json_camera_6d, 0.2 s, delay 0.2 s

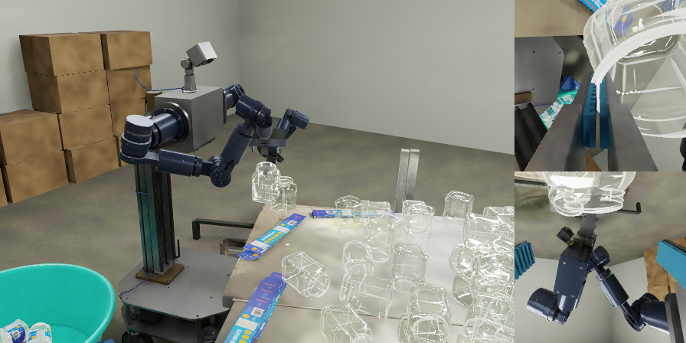R 32 -88 1832, 3 33 94, -100 -2 4, 92. L 36 6 1968, -34 87 -35, 4 -36 -93, 3. Camera 909, 0 -94 -34
{"right": {"position": [0.032, -0.088, 1.832], "rotation": [-0.029, 0.942, -0.333, -0.999, -0.017, 0.038], "gripper": 0.092}, "left": {"position": [0.036, 0.006, 1.968], "rotation": [0.941, 0.328, -0.086, 0.042, -0.361, -0.931], "gripper": 0.003}}

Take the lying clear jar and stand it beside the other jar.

{"right": {"position": [0.032, -0.089, 1.832], "rotation": [-0.028, 0.942, -0.334, -0.999, -0.016, 0.038], "gripper": 0.092}, "left": {"position": [0.038, 0.013, 1.972], "rotation": [0.936, 0.351, -0.024, 0.090, -0.304, -0.948], "gripper": 0.000}}
